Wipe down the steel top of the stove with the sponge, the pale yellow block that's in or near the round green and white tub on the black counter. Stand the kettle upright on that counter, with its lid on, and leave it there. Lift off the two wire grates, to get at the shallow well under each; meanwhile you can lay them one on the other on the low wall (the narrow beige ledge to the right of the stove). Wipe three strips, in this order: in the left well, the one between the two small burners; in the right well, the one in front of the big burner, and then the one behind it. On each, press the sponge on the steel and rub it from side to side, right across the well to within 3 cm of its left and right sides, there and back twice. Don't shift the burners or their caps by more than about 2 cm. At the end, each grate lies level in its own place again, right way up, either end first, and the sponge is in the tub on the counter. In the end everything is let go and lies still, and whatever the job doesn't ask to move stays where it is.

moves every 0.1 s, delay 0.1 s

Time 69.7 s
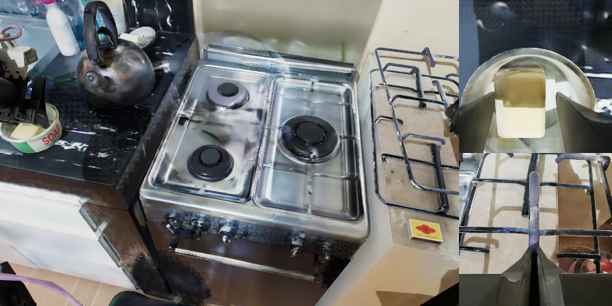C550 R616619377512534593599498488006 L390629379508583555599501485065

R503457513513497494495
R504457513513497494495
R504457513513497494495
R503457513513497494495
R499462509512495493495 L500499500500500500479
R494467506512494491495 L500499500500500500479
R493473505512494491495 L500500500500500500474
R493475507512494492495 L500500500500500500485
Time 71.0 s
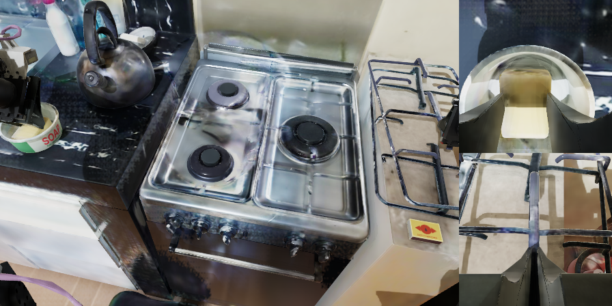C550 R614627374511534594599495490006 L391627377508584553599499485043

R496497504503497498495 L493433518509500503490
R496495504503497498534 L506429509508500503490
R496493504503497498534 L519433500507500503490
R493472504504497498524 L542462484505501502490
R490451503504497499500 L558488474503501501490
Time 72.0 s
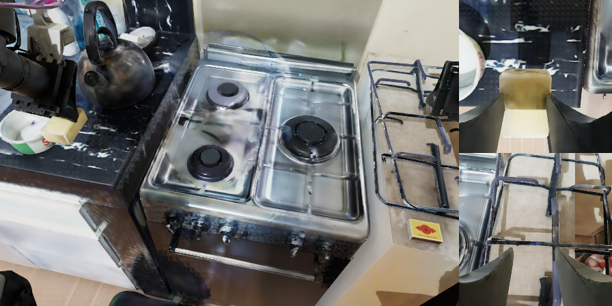C550 R601607375508538592600494494050 L426607362511581558598503478043

R426500507490511503513 L573516513499494499490
R432496508492513503520 L571520527499493499490
R433495509494514503513 L570520536498493500490
R446493508497513503514 L567514547501493500490
R457490509500512504507 L566511553503493500490
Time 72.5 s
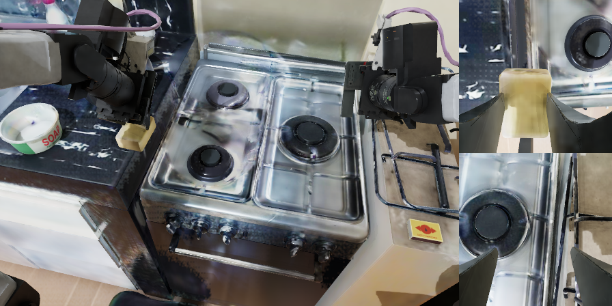C550 R565614374509558581600494494081 L458615365513582555597501476043

R479486509503511503500 L563513556502494500490
R492483510505508503500 L562516556501495500490
R500481510506506502500 L561518556501496500490
R501482509505504501500 L562519555501496500490
R500483509505503501500 L559524552502497500490
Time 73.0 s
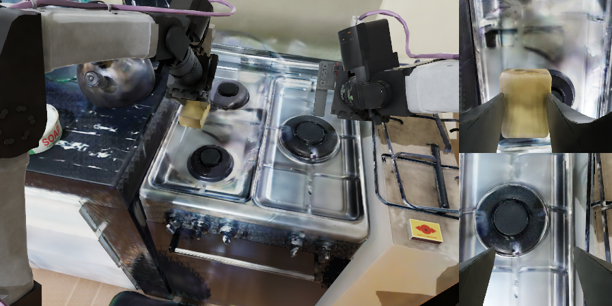C550 R557616375515560578599495485086 L488621388512582555598501478043

R499483508505502501500 L555529548502498500490
R499483508504501501500 L535548531501498502490
R498484508504501501500 L518564518500498502490
R498484508504501501500 L505562508499497503490
R498483509505501501500 L500554503498498503490
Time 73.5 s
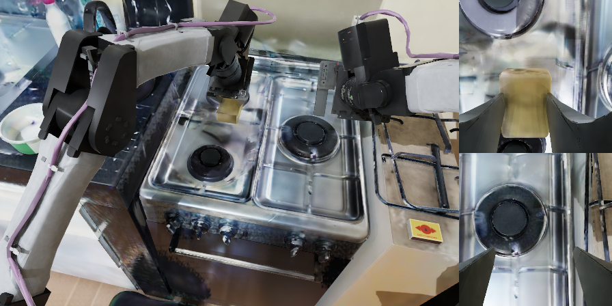C550 R558616374515560578599495485086 L503633400513581557598500478043

R498483509505501501500 L496552498497498504490
R498483508504501501500 L496553495496499504490
R498483509504501501500 L493555490493499505490
R498483509505501501500 L491556485491500506490
R498484509505501501500 L493545488493500505490
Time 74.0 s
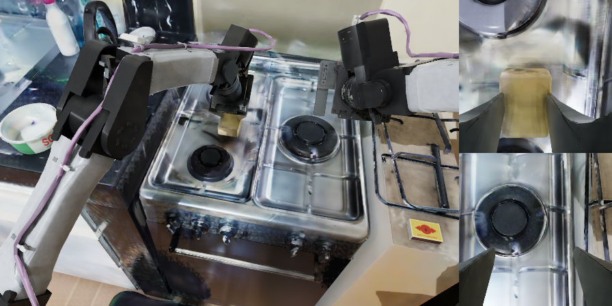C550 R558615375515561578599495484086 L502646399510583555598501479043

R498484508505501501500 L495534492495500504490
R498484508504501501500 L496529494496500503490
R498484508504501501500 L496529494496500503490
R498484508505501501500 L496529494496500503490
R498484508505501501500 L496529494496500503490
R498484508504501501500 L496529494496500503490
R498484508504501501500 L496527494496500503490
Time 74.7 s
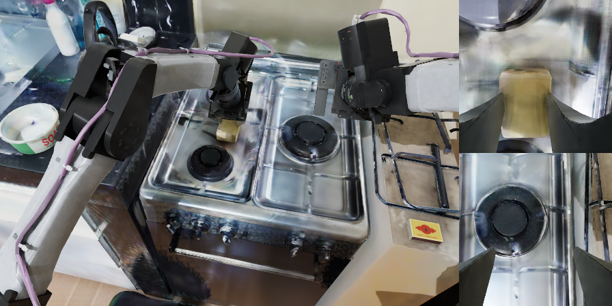C550 R558615375515561578599495484086 L502648398510584554598502479043

R498484508505501501500 L496527494496500503490
R498484508505501501500 L496526494496500503490
R498484508504501501500 L496526494496500503490
R498484508504501501500 L496526494496500503490
R498484508505501501500 L496526494496500503490
R498484508505501501500 L496526494496500502490
R498484508504501501500 L496526494496500502490
R498484508504501501500 L496526494496500502490
R498484508505501501500 L496526494496500502490
R498484508505500501500 L496526493496500502490
R498484508504500500500 L496526493496500502490
R498484508504501500500 L496526493496500502490
R498484508505501501500 L496526493496500502490
R498484508505500501500 L496526493495500502490
R498484508504500501500 L496526493495500502490
R498484508504500501500 L496526493496500502490
R498484508504500501500 L496526493496500502490
R498484508504500501500 L510521491496502499490
R498484508504500501500 L524515488496504495490
R498484508504500501500 L537509486497505491490
R498484508505500501500 L540508486497505491490
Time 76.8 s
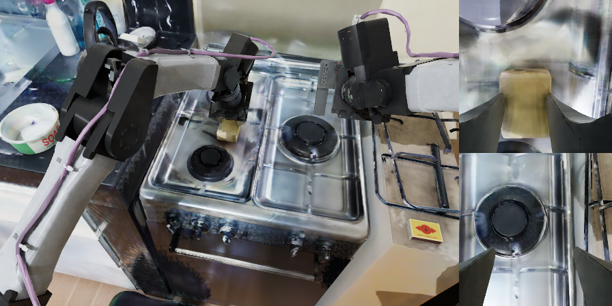C550 R558615375515560578599496484086 L502648399509583555598502480043

R498486507504500500500 L550507482496506491490
R499490504 L555505481495505492490
R499490504503500500500 L556503480495504492490
R499490504 L528505489497502495490
R499491504 L506507497498501495490
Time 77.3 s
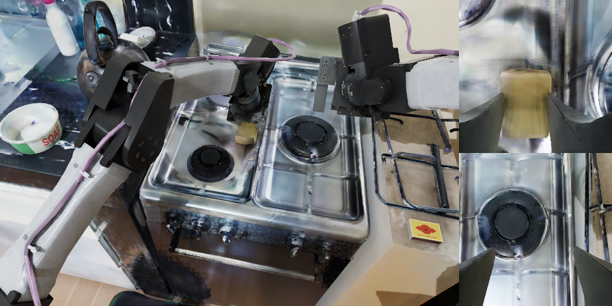C550 R557614376515559579599496484086 L514648396513583554597499478043

R499491504 L492507501498502496490
R499491504 L492506499498502497490
R499491504 L481507502497501499490
R499491504 L466507507498500502490
R500492503 L453508511498499504490
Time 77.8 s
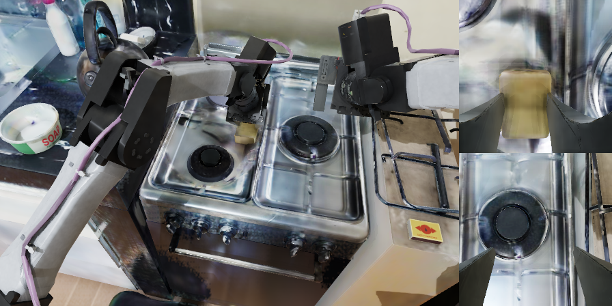C550 R557613376515559579599496484086 L513648396518582554597494476043

R500494502 L452508511499498506490
R500495501 L443509514499496509490
R500495501 L438509514500496511490
R500495501 L433510515500495512490
R500495501 L440510513500496511490
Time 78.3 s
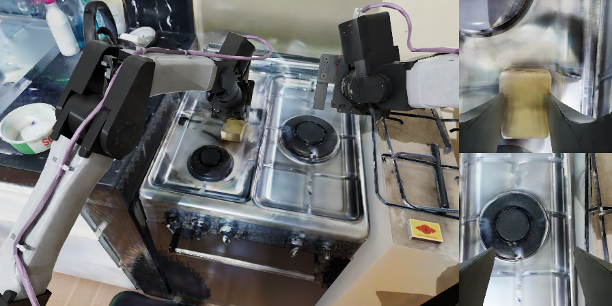C550 R557613376515559580599496484086 L503647399517582555597495477043

R500495501 L438510513500495511490
R500495501 L435510512500495512490
R500495501 L429510512499495513490
R500495501 L436510510499495512490
R499496501 L435510509499495513490
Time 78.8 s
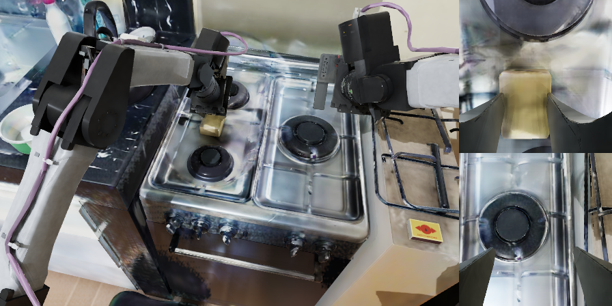C550 R557613376515558580599496484086 L487647404512582557598499481043

R499496501 L433510508499495513490
R500497500 L428509509499494514490
R500498500 L437509507499494512490
R500498499 L465510500498496510490
L493510493498498507490
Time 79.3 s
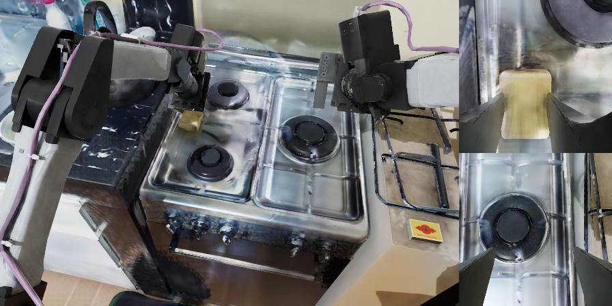C550 R557612377515558580599496484086 L476647407508581558598503482043

L507511491498499506490
L506512492497499505490
L518512490497500502490
L532513488496501499490
L545514485496503497490
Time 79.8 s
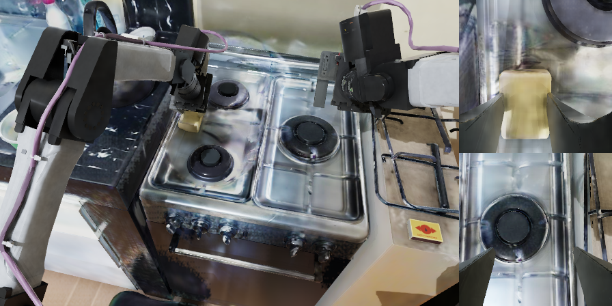C550 R557611377515557580599496484086 L477647407503581558598508484043

L543514486496504496490
R500502499 L546514483495504495490
R500502499 L547514483495504494490
L552513482495504493490
R500502499 L545514483495504494490
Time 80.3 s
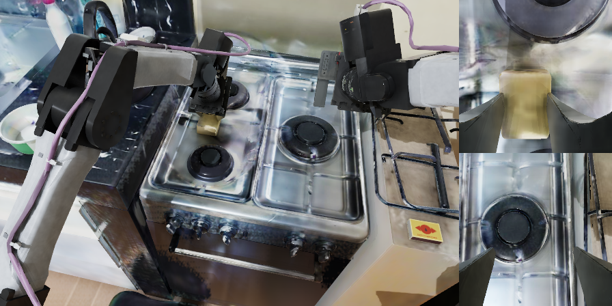C550 R557611377515557581599497484086 L492648403507581558598505481043

R500502499 L547514481495504494490
R500502499 L548513480494504493490
L553513479494504492490
L546512481495504493490
L547512479494505493490
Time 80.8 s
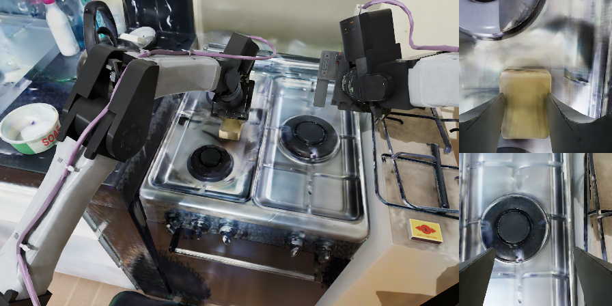C550 R557611377515557581599497484086 L505648400512581557598501479043

L548512477493505493490
L554511476494505492490
L544512479494504493490
L519513487495503495490
L505514491496503495490
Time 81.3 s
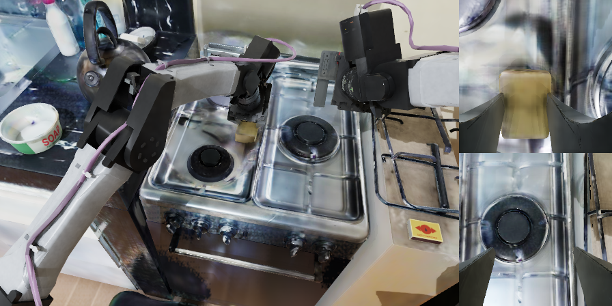C550 R557611377515557581599497484086 L514648397513582555598499478043

L491515495496503497490
L491514494495503497490
L480514497495502499490
L466514502496500502490
L452514506496499505490
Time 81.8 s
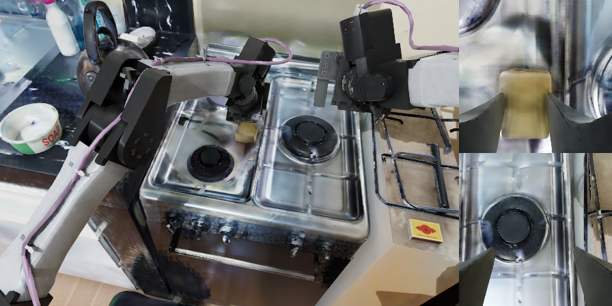C550 R557611377515557581599497484086 L514648397518581556597494477043

L451515506496498508490
L442515510497497510490
L436516512498496511490
L428516514499494512490
L434516512498494512490
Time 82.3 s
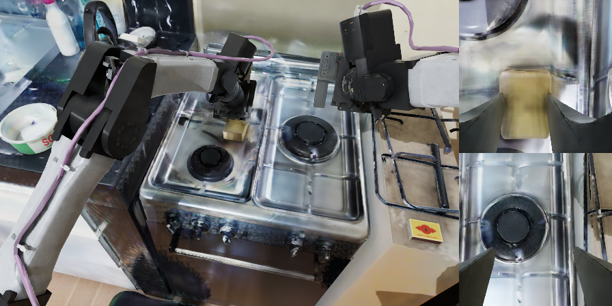C550 R557611377515558580599496484086 L503647400519581556597494476043

L433516511498494513490
L431516509498495514490
L425516510498494514490
L432516508498494513490
L431515508498494514490
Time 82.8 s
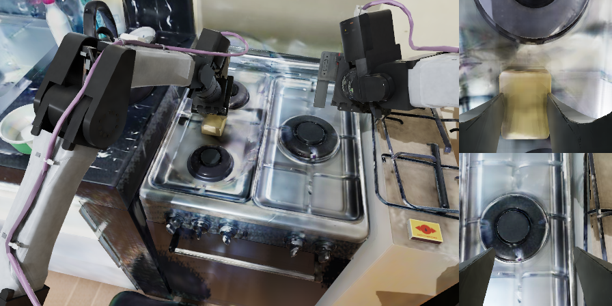C550 R557611377515558580599496484086 L488647405513581557598498480043

L429515506498494514490
L424514507498493515490
L433514505497493514490
L461515499497495511490
L490515491496498508490
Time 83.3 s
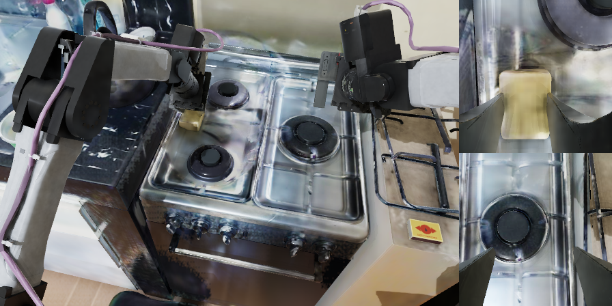C550 R557611377515558580599496484086 L476647408508581558598502482043

L506516488496499507490
L505516489497499506490
L517516488496500503490
L531518485495502499490
L545518483495503497490
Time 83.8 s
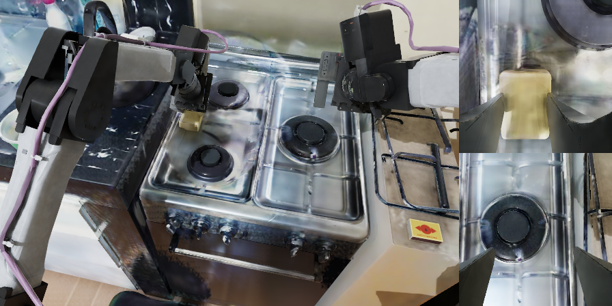C550 R557611377515558580599496484086 L477647407503580559599508485043

L543519482495504496490
L548519480494505495490
L550518479493504494490
L554518478493504493490
L547517480494504493490
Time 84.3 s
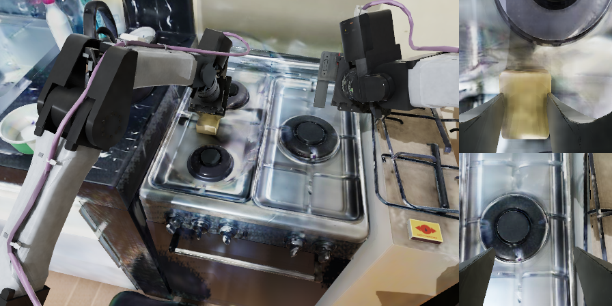C550 R557611377515558580599496484086 L492648404506581559598505482043

L547517478494505493490
L548517478493505493490
L554516476493505493490
L549516478493505493490
L550516475493505493490
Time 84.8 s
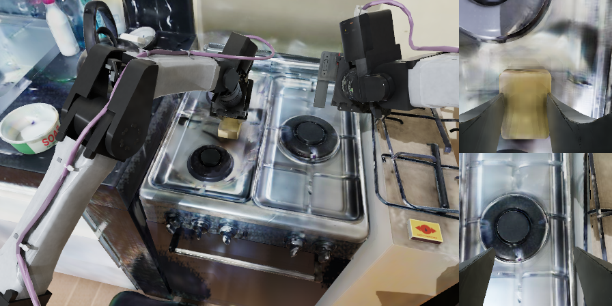C550 R557611377515558580599496484086 L504648400511581558598501480043

L550515475493505492490
L554514474493505492490
L545515476493505493490
L518516484494502497490
L504516489496501500490
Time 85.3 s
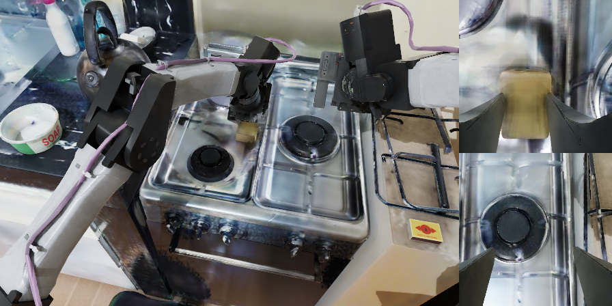C550 R557611377515558580599496484086 L514648398513582557598500479043

L492517493497499503490
L487518495497499504490
L478517497497498505490
L472516498497498506490
L468516498497498506490
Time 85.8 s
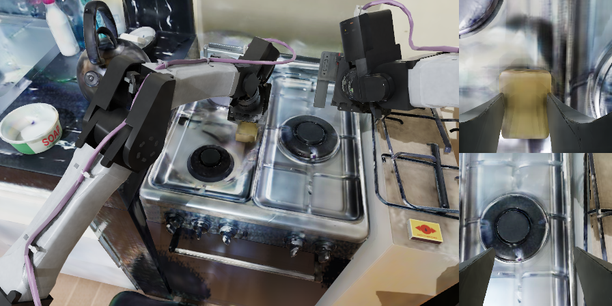C550 R557611377515558580599496484086 L514648398513581558598499479043

L464516500496497507490
L461516501496497508490
L462516502496497509490
L461516503497497509490
L461515504497497509490
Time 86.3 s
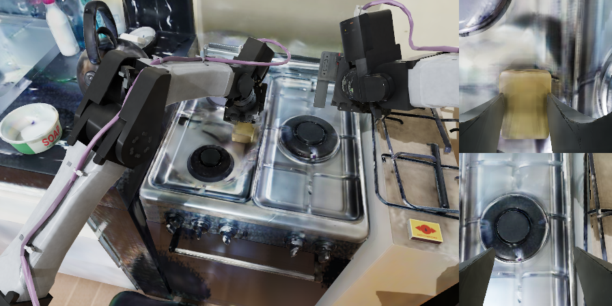C550 R557611377515558580599496484086 L511648397513581558598499479043

L459515504497496509490
L459515504497496509490
L461515504497496509490
L464515504497496509490
L466515503497497509490
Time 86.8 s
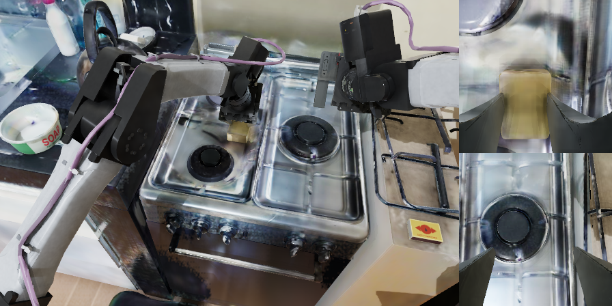C550 R557611377515558580599496484086 L508648398512581558598500479043

L467515503497496508490
L467515503497496508490
L500500500500500500490
hold
hold
L497501501
L497501501
L498501500
L498501500
L498501500
L498501500
L498501500
L498501500
L498501500
L498501500
L498501500
hold
hold
hold
hold
L498501500
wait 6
L483502505500498503490
L468503510501496506490
L478502506500498503514
L489501502500500500500
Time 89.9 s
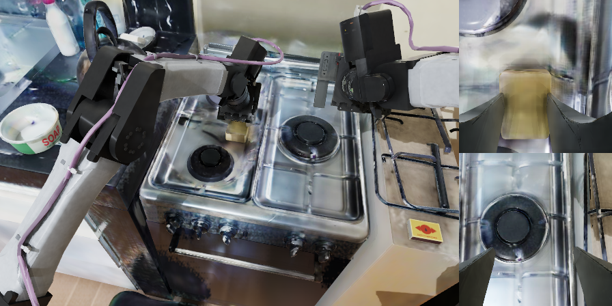C550 R557611377515558580599496484086 L507648398512581558598500479044

L495500500500501500528
L504493502502502499519
L508489503503502498511
L508489503503502498500
L507489503503502498500
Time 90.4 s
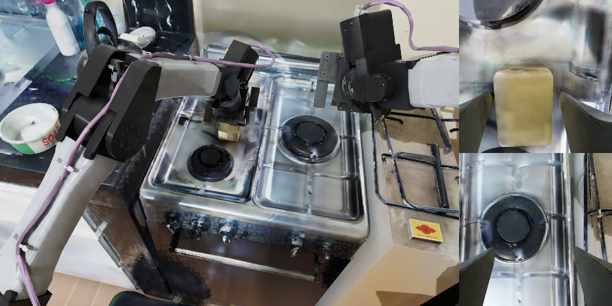C550 R557611377515558580599496484086 L502651398510582556598502481074

L508489503503502498500
L508466504503502497500
L508443504504502495500
L505410506506502493500
L505379514512502490500
R486496509502501500500 L485378509514501490500
R473493518504501500500 L465393499513501491500
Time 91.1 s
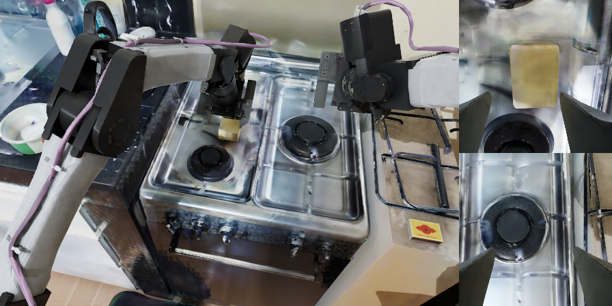C550 R557611377515557580599496484086 L499638394509586551598502480074

R452499528503502500500 L443418482508502495500
R440506534502503500500 L435440476505502497500
R432513536501504500500 L435451471503503499500
R431516537502505500500 L437450470504504499500
R431514539503506501500 L438452471504505499505
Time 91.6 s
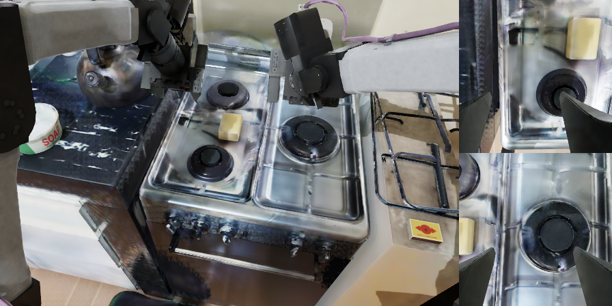C550 R532616386512558581599495488086 L471614385509584554599500484074

R431512539504507501500 L437456473504505499505
R436516537504507501500 L449466480504505500500
R442522534504506502500 L461474485504506500500
R464536525504506501500 L483480493504507500500
R482548517504505501500 L497483497504506499500
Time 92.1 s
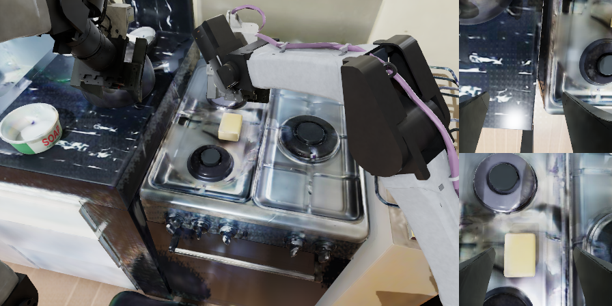C550 R501627400513557581599496487086 L445605374507585552599502484079

R498551508501505500500 L505483501505505499500
R506549502499504499500 L506483501505504498500
R507540501499503499500 L506483501505503498500
R508537500498502498500 L506483501505503498500
R509529500498502498500 L505482502505503498500
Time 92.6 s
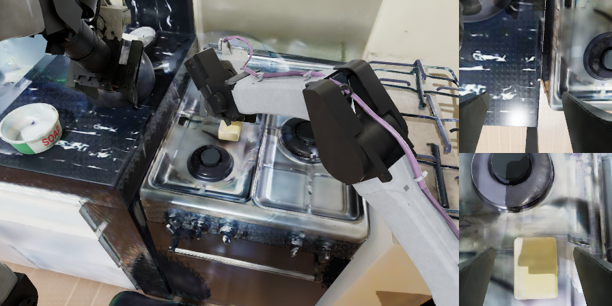C550 R499641402514556582599498485086 L445605374508585552598502482079

R509522499498502498500 L505482502505502498500
R508516500498502498500 L505482502505502499500
R508513501498502498500 L505482503505502499500
R508513501 L505482503506502499500
R507512501 L505482504506502498500
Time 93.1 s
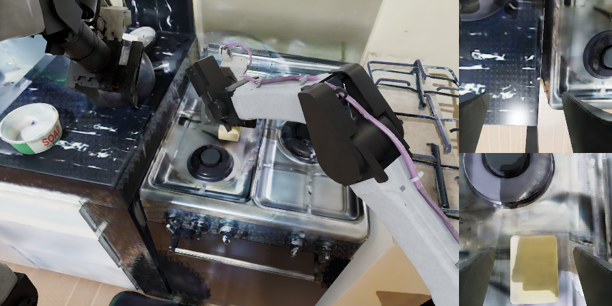C550 R499645402514557581599497485086 L445606373508586551598502481079

R507512501 L505482503506502499500
R507512501 L505482503506502499500
R507512501 L505482503506502499500
R507511501 L505481504506502498500
R507511501 L505481504506502499500
R507511501 L505483504505502499500
R507511501 L505485504505502499500
R507511501 L504485504505502499500
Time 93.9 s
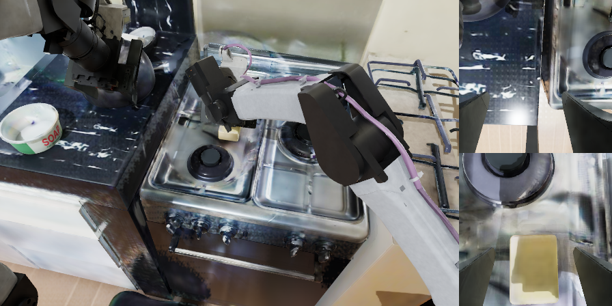C550 R499646401514557581599497485086 L445605373508585552598502481079

R507509502 L504485504505502499500
R504503503 L504485504505502499500
R503499504 L505485504505501498500
R503498504 L505485504505501498500
R503498504 L504487504504501498500
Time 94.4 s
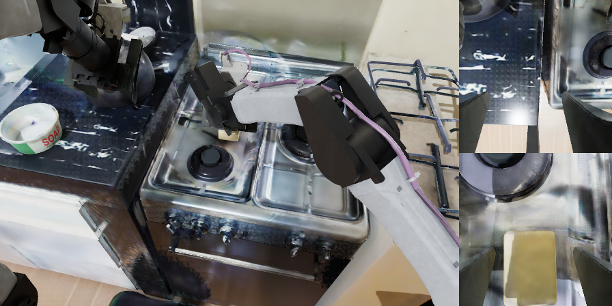C550 R500648401515558580599495485086 L445604373509585552598502481079

R503498504 L504490504503501499500
R503498504 L504490504503501499500
R503498504 L504490504503501499500
R503498504 L504490504503501499500
R503498504 L504490504503501499500
R503498504 L503490504503501499500
R502498503501501501467 L503490504503501499500
R502498503501501501467 L503490504503501499500
R502498503501501500482 L503490504503501499500
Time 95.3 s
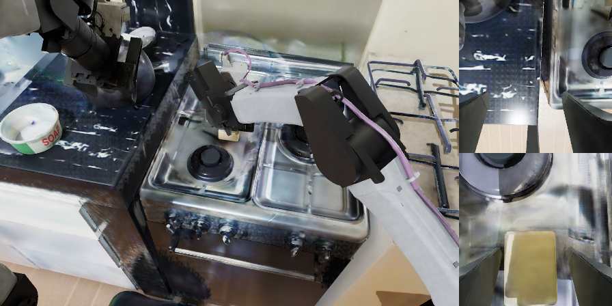C550 R500648401515558580599496485054 L445603373509584553598502481079

R502498503 L502490504503501499500
R502498503 L502490504503501499500
R502498503 L502491504503500499500
R502498503501501500476 L502492504
R502498503501501500476 L502492504
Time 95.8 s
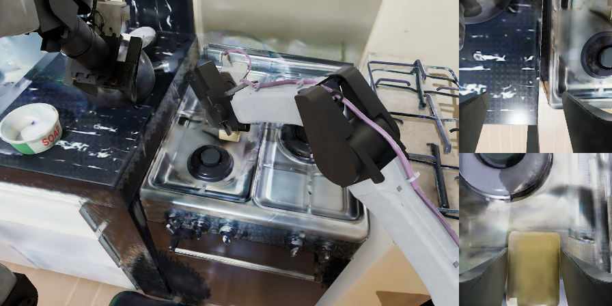C550 R500648401515558580599496485045 L445603373510584553598501480079

R502498503501501500486 L502492504
R502498503501501500488 L502492504
R502498503501501500488 L502493504
R502498502501501500488 L501495503
R502498502 L501498502
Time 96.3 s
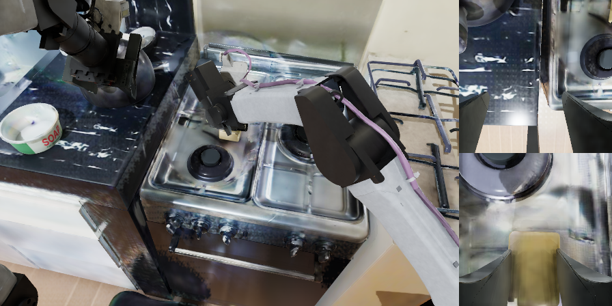C550 R500648401515558580599496484044 L445602374510583554598501480079

R501499502 L501499502
R501499502 L501499502
R501499502 L501499502
R499480501502499502490
R497461501503498503490
R495440502504498504490
R494419504505498504490
R505415492506498505490
R518420478506498505490
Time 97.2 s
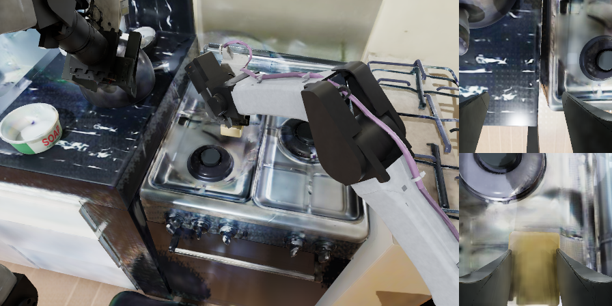C550 R501641400516559579599494484043 L445601374510583555598501480079

R538446455504499503490
R549473443502499502490
R557495435
R559501433
R555502435500499500490
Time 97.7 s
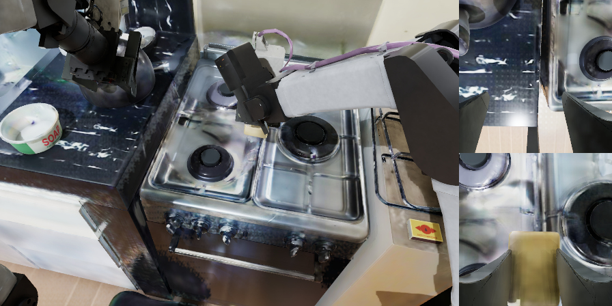C550 R521628379515556581598498483043 L445601374510583555598501480079

R550502439
R535525455499498500490
R524549469496498498490
R513554481495498497490
R510552484494498496490
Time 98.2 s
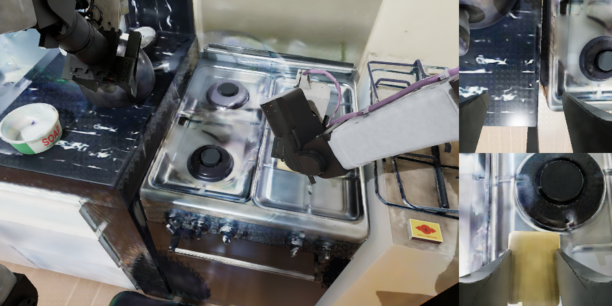C550 R533636364515554583598500482043 L445601374510583555598501480079

R506540486495497497490
R505533488496497498490
R506529484494497498490
R506527480492496497490
R505518483493496498490
